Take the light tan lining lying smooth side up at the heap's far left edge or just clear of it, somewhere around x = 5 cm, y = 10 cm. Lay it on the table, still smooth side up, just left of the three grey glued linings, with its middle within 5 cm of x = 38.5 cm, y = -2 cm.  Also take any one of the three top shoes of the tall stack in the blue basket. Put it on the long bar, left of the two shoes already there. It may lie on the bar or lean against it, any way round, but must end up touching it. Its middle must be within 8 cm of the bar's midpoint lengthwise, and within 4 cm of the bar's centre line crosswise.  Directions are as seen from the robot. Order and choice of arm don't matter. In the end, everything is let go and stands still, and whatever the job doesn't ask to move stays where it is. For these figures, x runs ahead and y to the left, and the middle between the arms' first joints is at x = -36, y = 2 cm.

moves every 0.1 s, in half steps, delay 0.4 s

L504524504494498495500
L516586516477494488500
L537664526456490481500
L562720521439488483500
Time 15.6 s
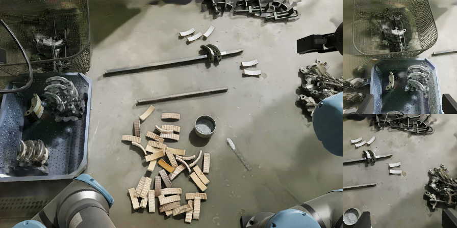C565 R581634348499588548600498505087 L397634341497587549600502503087

L580732504436488493500
L580704486443490504500
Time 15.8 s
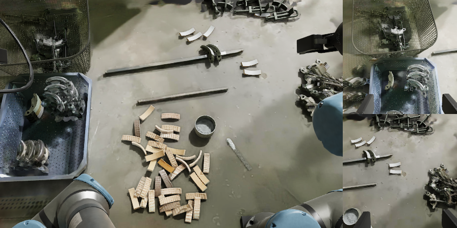C565 R581634348499588548600498505087 L398637342498589546600501504087

L558636482461494508500
L527562489483498506500
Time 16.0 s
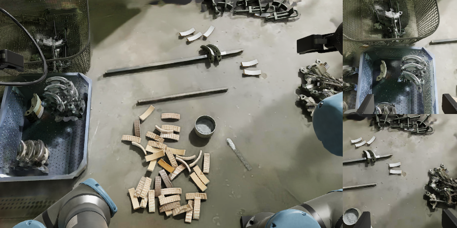C565 R581634348499588548600498505087 L402653344502595532600495507087

L506514499
hold
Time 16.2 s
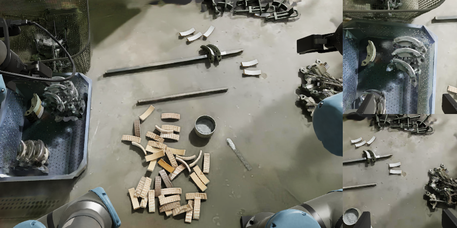C565 R581634348499588548600498505087 L409674344503599512599496512087

hold
hold
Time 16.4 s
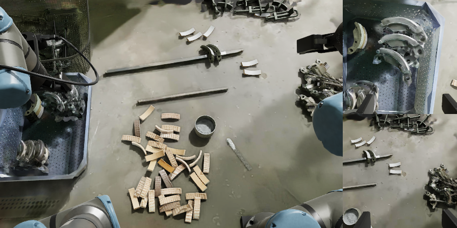C565 R581634348499588548600498505087 L414686342500600501599500514087

L500510502500498500460
L500522502500498500460
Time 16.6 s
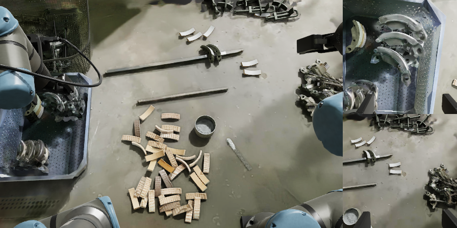C565 R581634348499588548600498505087 L415687342500600500599500514087

L500534502500498500460
L500534502500498500461
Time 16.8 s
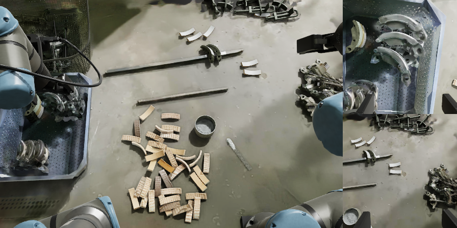C565 R581634348499588548600498505087 L415687342500600500599500514087

L500534502500498500477
L502534500498498500484
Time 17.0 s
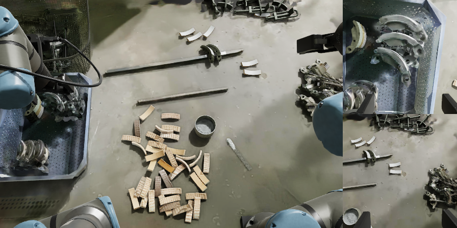C565 R581634348499588548600498505087 L414688343500600500599500515070

L502534500
L500534500
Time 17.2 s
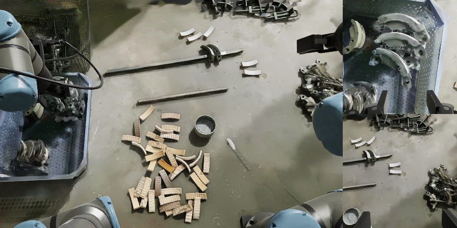C565 R581634348499588548600498505087 L414691343500600500599500515050

L500532500
L500526500
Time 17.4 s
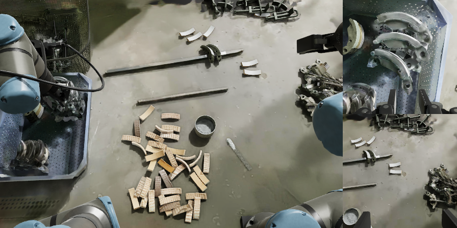C565 R581634348499588548600498505087 L414694343500600500599500516031

L500520500
L500512500
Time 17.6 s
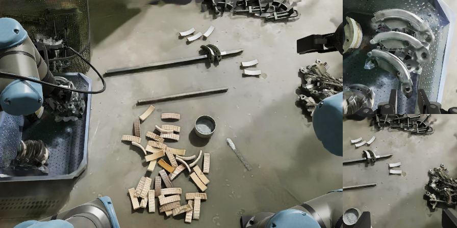C565 R581634348499588548600498505087 L415697343500600500599500516030

L500508500
L500504500500500500469
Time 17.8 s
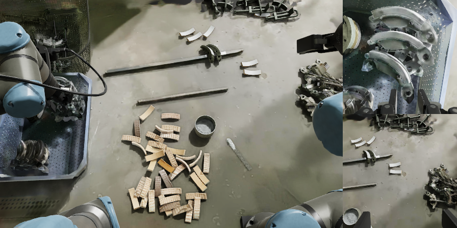C565 R581634348499588548600498505087 L415699343500600500599500516030

L500504500500500500469
L500502498500500500470
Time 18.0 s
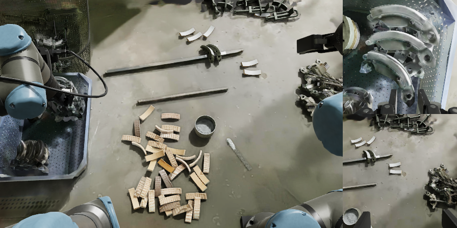C565 R581634348499588548600498505087 L415701343500600500599500516030

L500500498500500500481
L500500498500500500481
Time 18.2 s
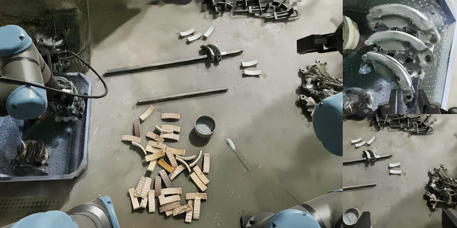C565 R581634348499588548600498505087 L415701343500600500599500516030

L500500500500500500481
hold
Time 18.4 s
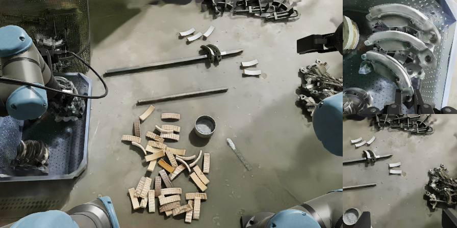C565 R581634348499588548600498505087 L415702343500600500599500516018

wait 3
L500488500
L500476500
L500466500
L500466500
L500466500
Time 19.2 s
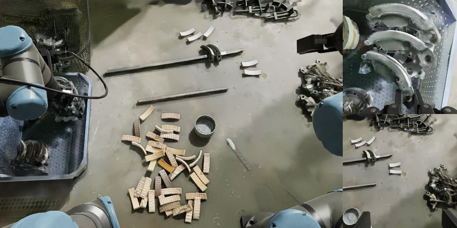C565 R581634348499588548600498505087 L415702343500600500599500516018

L500466500
L500472500
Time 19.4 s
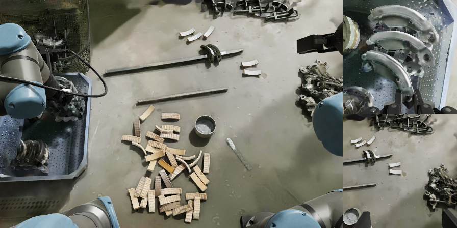C565 R581634348499588548600498505087 L415698343500600500599500516018

L500472500
L500470500
